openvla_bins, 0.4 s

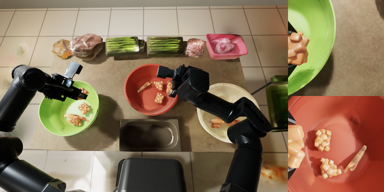R 152 -34 854, -20 31 93, 22 -91 35, 65. L -329 -5 823, 12 16 98, 91 38 -17, 43. Camera 947, -2 -37 -93

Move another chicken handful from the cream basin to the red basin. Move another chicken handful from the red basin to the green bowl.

89 130 149 127 130 132 137 89 141 148 128 133 142 85
